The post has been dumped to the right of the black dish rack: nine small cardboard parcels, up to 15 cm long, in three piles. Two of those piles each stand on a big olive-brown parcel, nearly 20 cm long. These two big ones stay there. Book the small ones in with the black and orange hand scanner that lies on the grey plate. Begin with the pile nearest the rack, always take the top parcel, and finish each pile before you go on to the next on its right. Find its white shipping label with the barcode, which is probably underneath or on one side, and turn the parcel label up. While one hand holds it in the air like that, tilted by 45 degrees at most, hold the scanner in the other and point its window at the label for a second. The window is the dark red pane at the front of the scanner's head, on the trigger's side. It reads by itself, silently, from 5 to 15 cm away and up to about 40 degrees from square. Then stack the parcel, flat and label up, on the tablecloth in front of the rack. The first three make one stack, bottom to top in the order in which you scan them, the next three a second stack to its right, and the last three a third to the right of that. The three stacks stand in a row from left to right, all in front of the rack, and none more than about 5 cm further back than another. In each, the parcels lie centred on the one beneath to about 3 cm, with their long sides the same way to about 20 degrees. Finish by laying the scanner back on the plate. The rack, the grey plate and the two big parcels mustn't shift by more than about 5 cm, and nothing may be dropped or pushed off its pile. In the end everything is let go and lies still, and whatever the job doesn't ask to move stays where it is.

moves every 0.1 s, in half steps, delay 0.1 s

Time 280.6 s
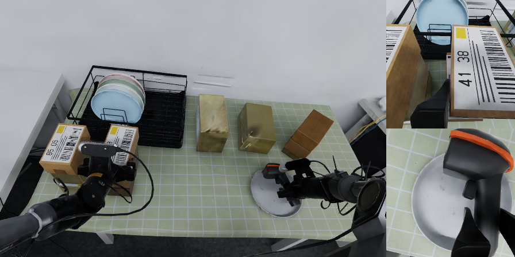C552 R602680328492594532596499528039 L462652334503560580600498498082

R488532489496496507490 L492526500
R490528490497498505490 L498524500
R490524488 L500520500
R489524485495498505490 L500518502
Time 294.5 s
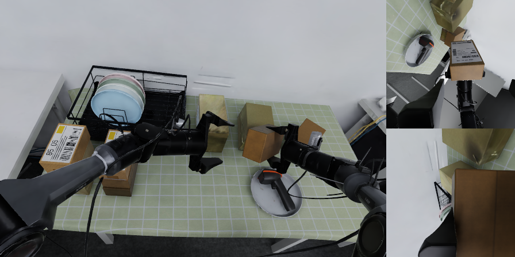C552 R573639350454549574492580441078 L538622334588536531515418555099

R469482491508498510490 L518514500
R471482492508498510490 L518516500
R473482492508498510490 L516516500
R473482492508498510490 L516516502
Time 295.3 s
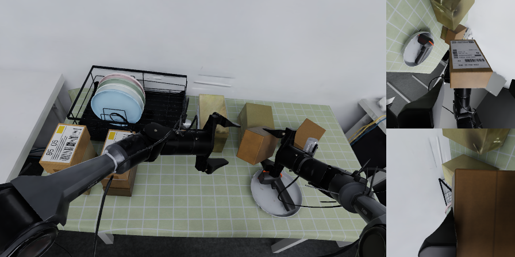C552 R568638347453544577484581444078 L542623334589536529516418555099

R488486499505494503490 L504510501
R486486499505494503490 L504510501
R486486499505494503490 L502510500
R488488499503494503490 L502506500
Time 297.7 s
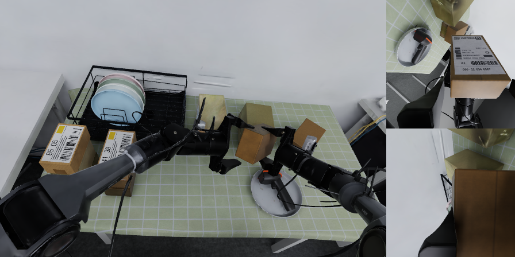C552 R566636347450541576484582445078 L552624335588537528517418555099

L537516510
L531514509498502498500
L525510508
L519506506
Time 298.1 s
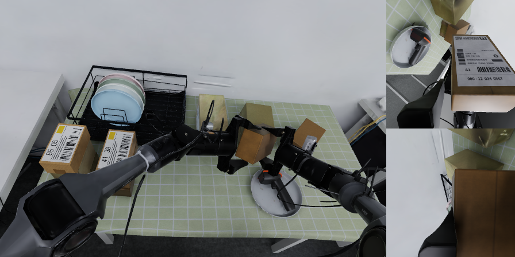C552 R566636347450541576484582445078 L558627337589536528516419556099

L518504504
L516504503
L516504503
L515506505498502500500
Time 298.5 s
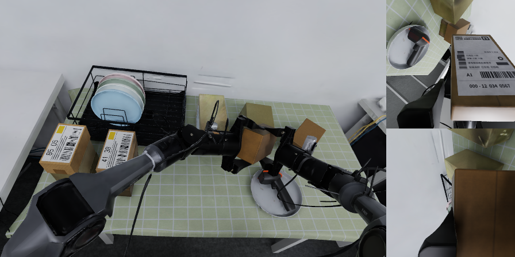C552 R566636347450541576484582445078 L561628338589536527516419556099

L511504505
L506502501498502500460
L503500497500502500460
L501498496500502500460
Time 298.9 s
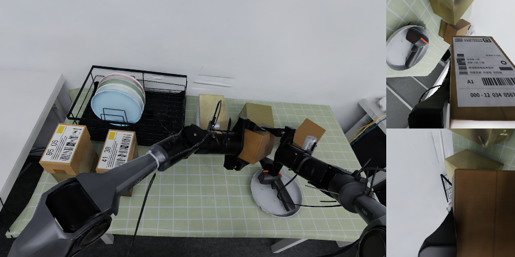C552 R566636347450541576484582445078 L562629339589536528516419556080

L501500496500502500460
L501500494500502500460
L501500496500502500460
hold
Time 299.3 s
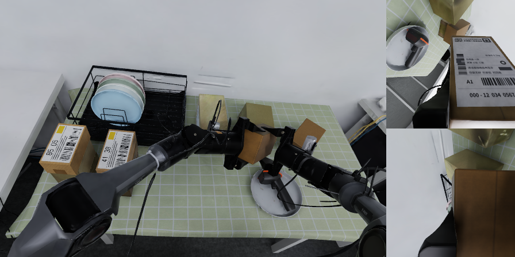C552 R566636347450541576484582445078 L562629339589536528516419556080

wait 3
R500500500500500498522
R500500500500502500522
R500500500500502500518
L500496502
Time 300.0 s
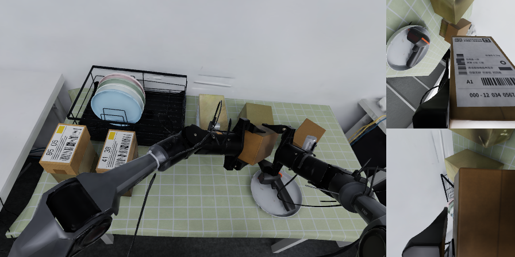C552 R566636347450541576484582445099 L562630338589537526517419556080

L499492504
L500492502
L500492502
L500494502
L500494502
R510494484 L500494502
R519488471 L500494502
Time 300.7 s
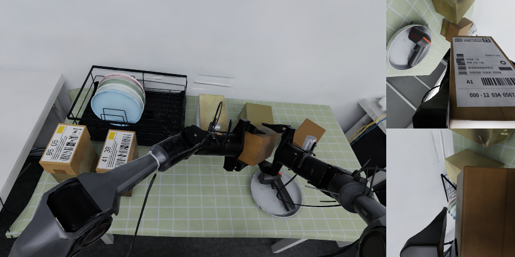C552 R566635347450541576484582445099 L562630338589537526517419556080

R528480457 L500494502
R530474447 L498496502
R531476441498494498500 L497498503
R532478439499494496500 L497500503
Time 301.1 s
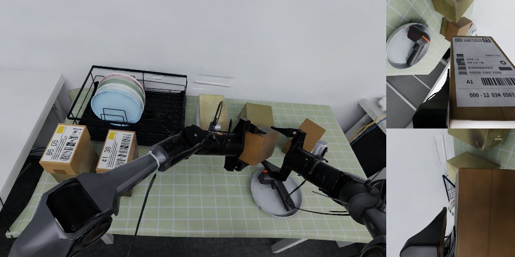C552 R572631340452540578483583446099 L562629338590536526517419556080

R535494444500486482500 L497502503
R536508449501478469500
R534520456500472461500 L492510500510504508490
R533526464502468455500 L486518497519510516490
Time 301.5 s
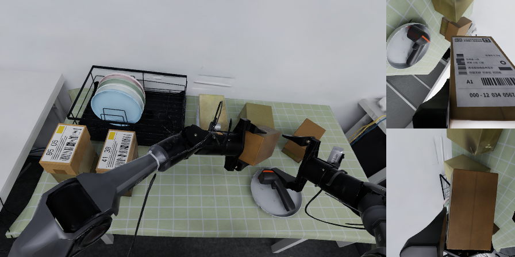C552 R579631332451547574501584446099 L562630338589537526518418555080

R529530472502468455471 L481526494528516523490
R528534476499466457471 L477528491533520528490
R528536477499466459483 L476530488535524528490
R527536479499466459500 L474530488534524530490
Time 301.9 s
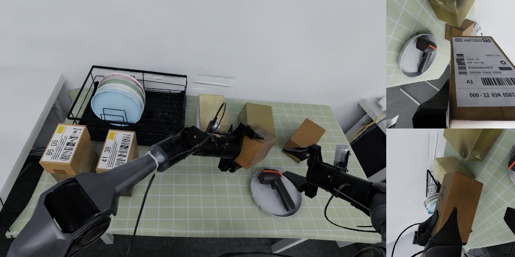C552 R583635328452558566529582450070 L559635337586545523535414538080

R527538481499464459500 L474530488536524531490
R526538483497464458500 L474530490536524531490
R530540484497466458500 L474530490534524530490
R530540484497466458500 L474530490534526530490
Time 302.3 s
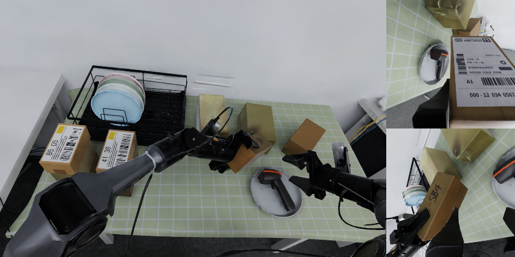C552 R586639326453567558552574457070 L556639335582553522550415519080

R530540486499464459500 L471532492534526530490
R532540487499464459500 L471532492534526530490
R532540487499464459500 L471532493534524530490
R532540487499464459500 L473530494534524530490
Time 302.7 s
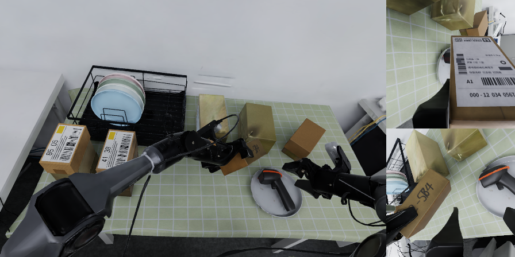C552 R590645324459577549575559471070 L551645334575563521565424494080

R534540487497462458500 L473530494534524530490
R533538489497462458500 L472528496535524528490
R535538489497462458500 L475528494535526528490
R535538489499462461500 L477526495537526529490
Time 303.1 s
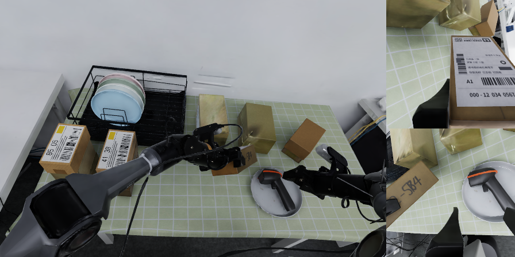C552 R593650322465584542589544486070 L546649333568569522573436475080

R537538490499462461500 L479526495537526529490
R535540489499462461500 L478526497537526529490
R534542487497462460500 L478526497537526527490
R532544487497462460500 L478524499535526526490
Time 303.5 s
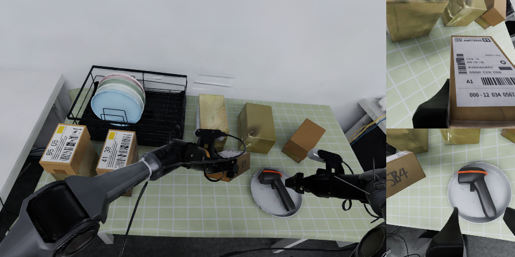C552 R597654321475590537597525505070 L542654332561575526576454454080

R531550489495462460500 L478524499535526526490
R531554490496462462500 L478524499535528526490
R523562499496470470500 L477522501535528526490
R517564506497478479500 L479522502533526526490
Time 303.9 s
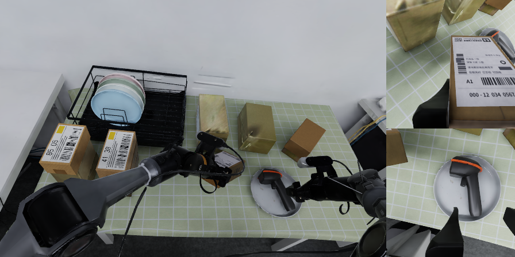C552 R601662320486593533597506523070 L538659331554579530573474436080

R511550507497488487500 L487514501525520518490
R507530504497494493500 L487514501527522518490
R504514501 L485514501527522518490
R502508498 L489510502523518515490
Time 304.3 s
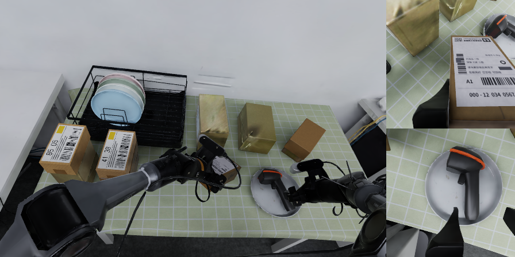C552 R602667321489594531596501528070 L534663331549581533566491426080

R503508497 L489510502522518513490
R503508497 L491508502520518513490
R502508498 L492508500520518513490
R500506498 L496506501516514510490
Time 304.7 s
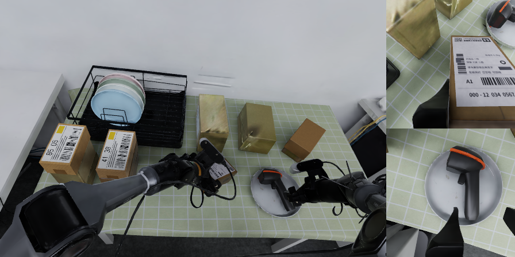C552 R602667321489594531596501529070 L532665331545581536559503420080

R500504498 L496504501516514510490
L496506501516514510490
L494506501516516510490
L498504500511512507490
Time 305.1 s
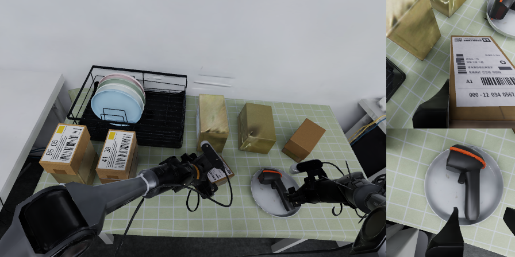C552 R602668321489595531596502529070 L530667331543582539552513416080

L502498500508508502490
L504494501506504499490
L504494501
L504496501
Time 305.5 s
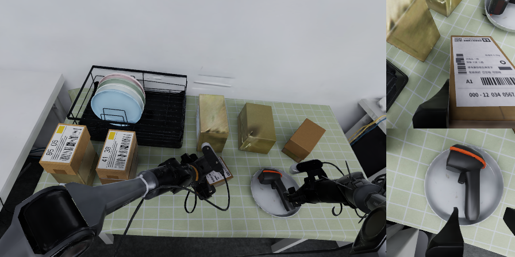C552 R602668321489595531596502529070 L530667331543581539550515415080

L504496501
L504496501
L504498499
hold
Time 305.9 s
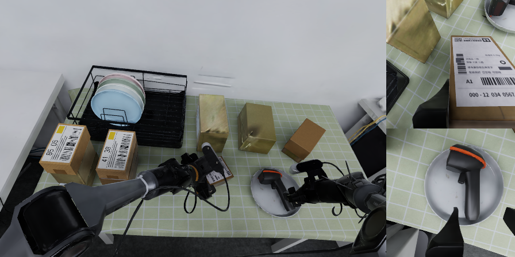C552 R602668321489595531596502529070 L530667332544581540550516415080

hold
hold
hold
R498520508
R496540518500496500500
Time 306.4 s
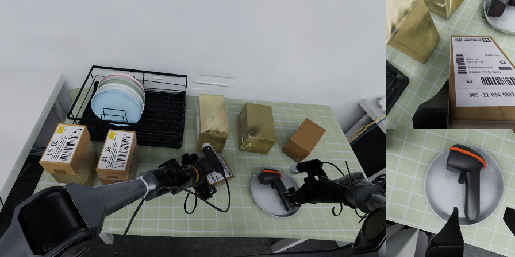C552 R602670321489595530596502529070 L530667331544580540550516415080

R495556523
R494560527
R494558527
R494556525
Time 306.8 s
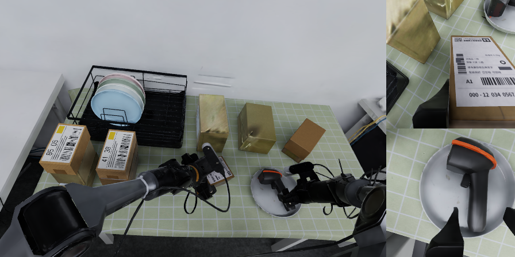C552 R601679325489595529595502531070 L530667331544580540550516415080

R495546521
R496538518
R497520512
R499508506
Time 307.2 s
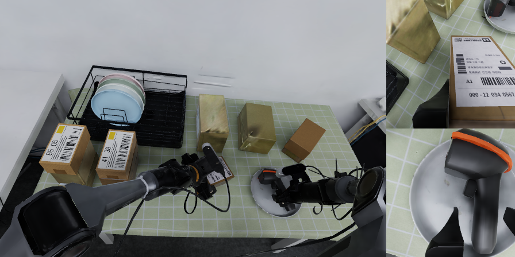C552 R601686327489595530595501531070 L530667331544580540550516415080

R497500503502502500460
R498500502500500502460
R498500502500500502460
R498500502500500502461
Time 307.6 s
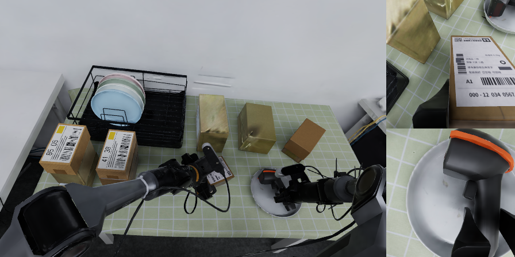C552 R601686327490595530595501530039 L530667331544580540550516415080

R498500502500500500461
R498500502500500500461
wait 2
R498490502
R498480502
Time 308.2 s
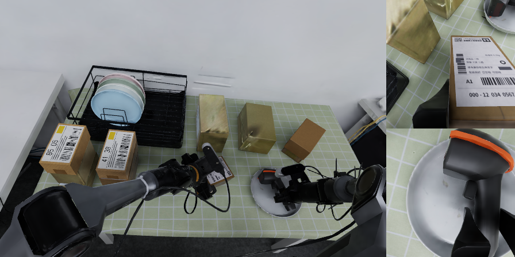C552 R601686327490595530596501530039 L530667331544580540550516415080

R498464502
R500448502
R496434509510494494490
R491430514518492485490
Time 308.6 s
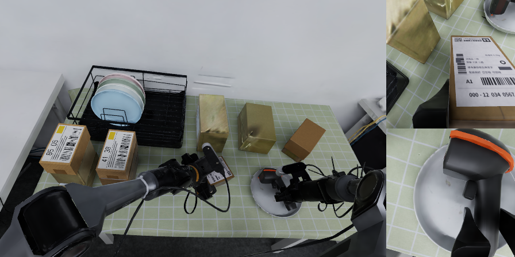C552 R600679327491595530595500531039 L530667331544580540550516415080

R482430518528486477490
R477432520531484472490
R477436520534484469490
R481434522538486467490
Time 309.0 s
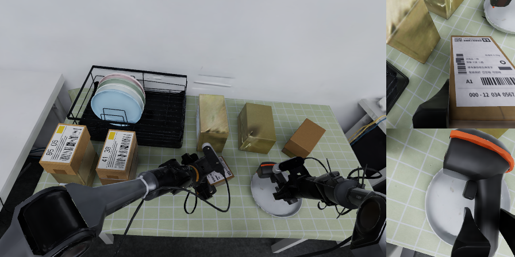C552 R595671329497591541591485539039 L530667331544580540550516415080

R481432522538486467490
R481432522538486466490
R481430522540486468490
R481428520540486466490
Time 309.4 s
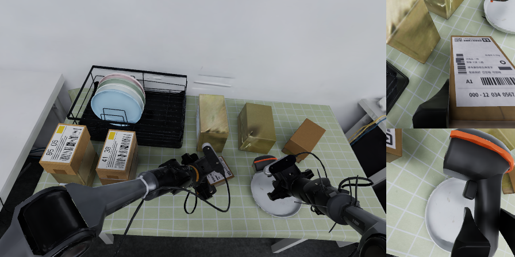C552 R589662331506582557582463544039 L530667331544580540550516415080

R481424520540486466490
R482422518538486466490
R482420516538488466490
R482420515538490467490
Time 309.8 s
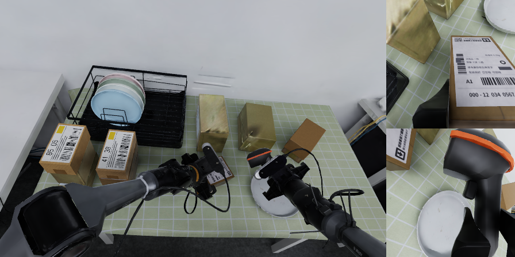C552 R583651334512566574567439543039 L530667331544580540550516415080

R485422511536492469490
R485422511534492469490
R496442507525498479490
R505462503517502489490
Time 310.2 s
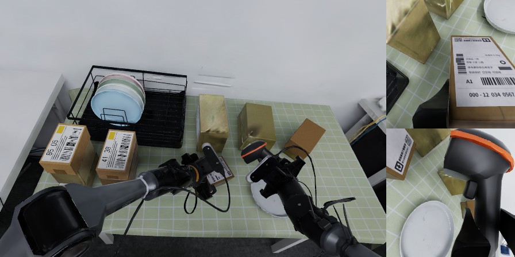C552 R578643335515554583554426539039 L530667331544580540550516415080

R512476503509506496490
R512480503509506498490
R512480503509506498490
R512480503508506500490
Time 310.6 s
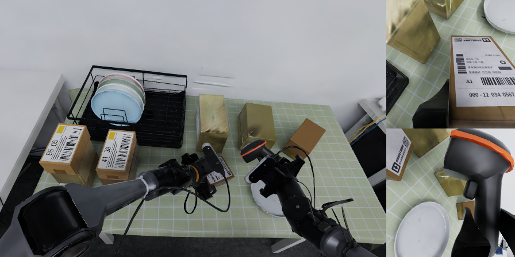C552 R579643335516553583553424537039 L530667331544580540550516415080

R510484502506504499490
R506490501
R503494503
R502498502
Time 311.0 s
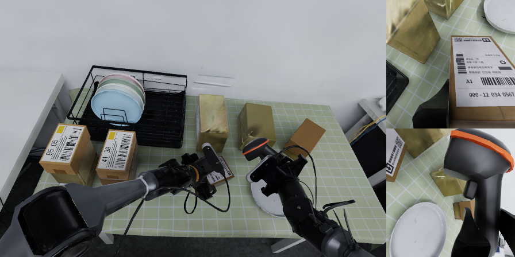C552 R580641335517551585553423535039 L530667331544580540550516415080

hold
hold
hold
hold
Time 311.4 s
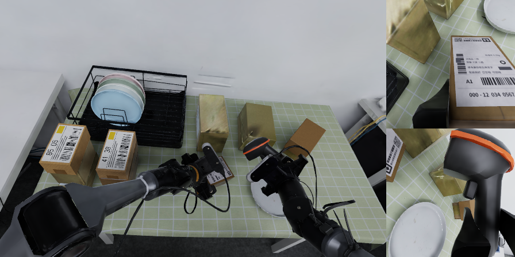C552 R580641335518550585554423535039 L530667331544580540550516415080

R511518498492504510490 L482506506501492488490
R519536496484508519490 L462512512501482478490
R524554495475512527490 L449516515505472470490
R522566493471512530490 L441514524507464467490
R523570491468512532490 L443508524511460468490
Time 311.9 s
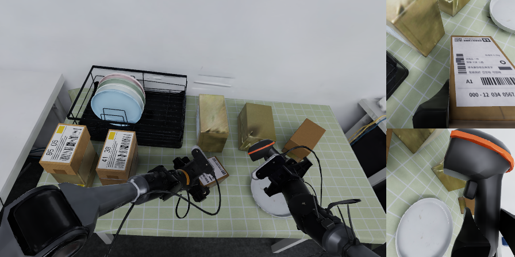C552 R585647334518560578566434536039 L523671332549574546561509421080

R523568489468514534490 L444504522516456473490
R523568487466514533490 L444502520517454477490
R523566487465514535490 L445502518518452482490
R522564484465514535490 L448504513518454484490
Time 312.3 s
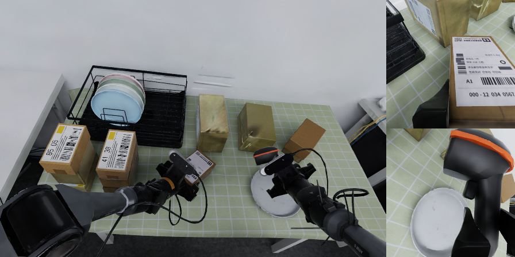C552 R591657333514575565580453538039 L514672334545563563579505439080

R520562482465512535490 L447506509518452485490
R519562480464512535490 L445512506517452489490
R519562478464514535490 L444518504514450491490
R518564475464514535490 L442522501514450493490
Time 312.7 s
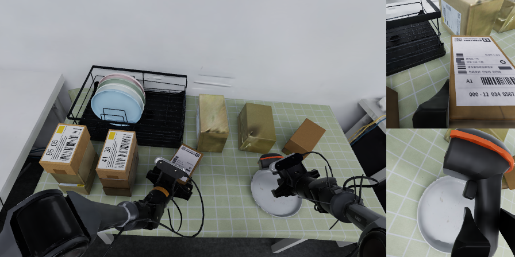C552 R596666331504587550590475536039 L507672335531553579592504461080

R518566475464514535490 L440524501514450493490
R512566476468512534490 L441530499516450493490
R507564477473508529490 L443532498516452493490
R498546481481502520490 L458524497511466496490
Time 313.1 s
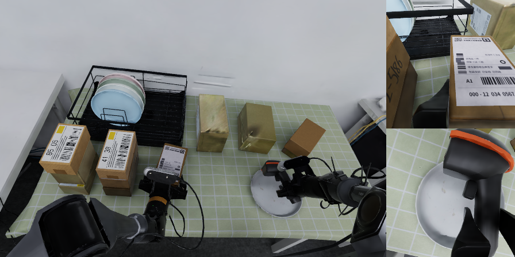C552 R601676329494594535596495529039 L499676335510545589599502487080

R492538488489500514490 L475526501507478497490
R487532493494498509490 L487530501504488499490
R487530493497498505490 L491534502502492498490
R489526493 L492530500502494500490
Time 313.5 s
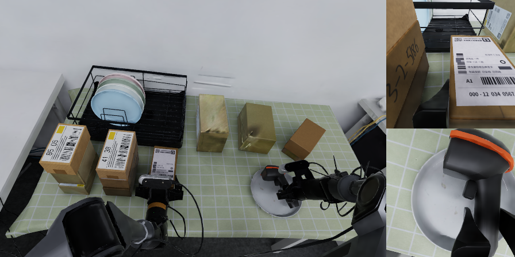C552 R602681328491595531596500528039 L496681335503542591600501497080

R490522492 L494526501
R486522489497496505490 L498522502
R484520488497496505490 L498522502
R484520488497496505490 L498522500
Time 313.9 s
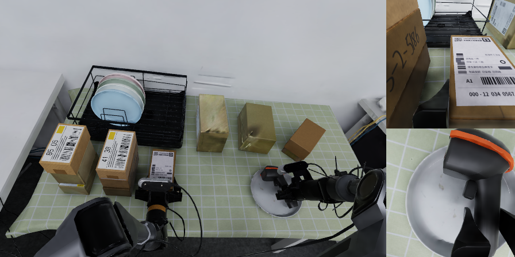C552 R602683329492594532596499528039 L495684335501542591600501498080

R486520489497498505490 L500522500
R486516489497498505490 L502518500
R484514488497498505490 L502514500
R485510486497498505490 L500512498
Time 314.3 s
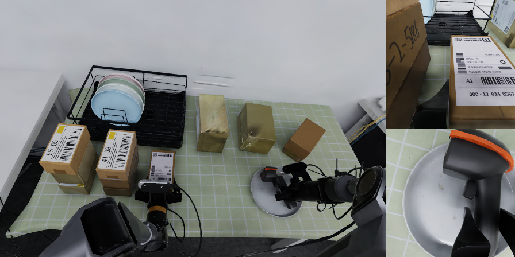C552 R602685329492594532596498528039 L495685335501541591600500499080

R485510486496498507490 L500512498
R484508488496498507490 L500512498
R484508488496498507490 L500512498
R484506490497498505490 L500510498
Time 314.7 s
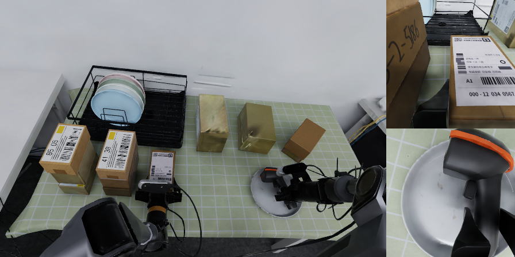C552 R602685328492595531596499528039 L495685336501540591600500499080

R487504493499498506490 L500510498
R491502496 L500508498
R494500499 L498508498
L498508498
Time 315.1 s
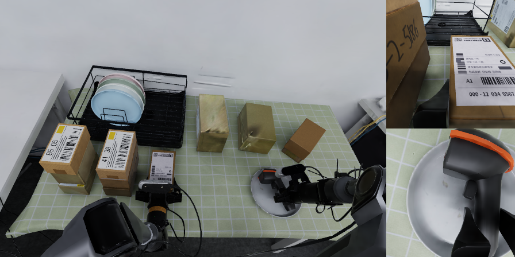C552 R601686327490595531596501529039 L495685336501540592600501499080

L498506498
L498506498
L498506498
L500506498
L500504498
L500504498
L500504498
L500504498
L498504498
hold
L500504498
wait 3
R500500500500500500531 L500502498498500500521
R500500500500500500531 L498504498498500500521
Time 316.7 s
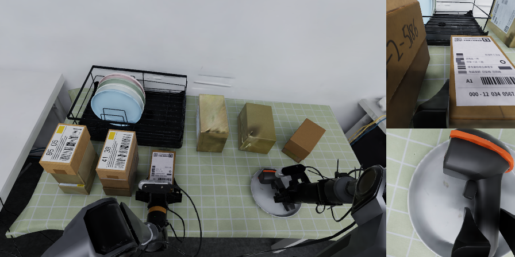C552 R600686327489595531596501529043 L495686336501540591600501499082

R500500500500500500526 L500502498500500500517
R504500501500500498507 L497488505506498499500
L498480508508498500500
L496480507508498500500
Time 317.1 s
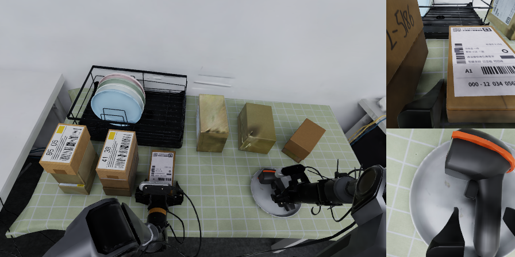C552 R600686327489594531596502529069 L495688335501543590600501498099

L498484508506498499500
L499488504
L500492502
R503486497 L500488490
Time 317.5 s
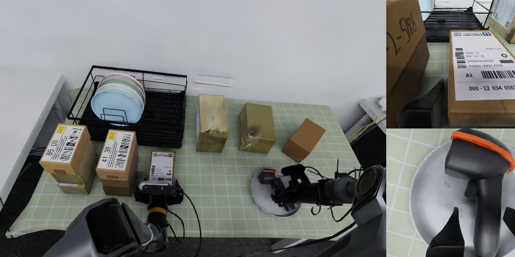C552 R600686327489594531596502529069 L495687335501541591600502498099

R505472495 L501484478
R506454491 L499480459
R503440488 L497478448
R506438499498502502500 L495476441
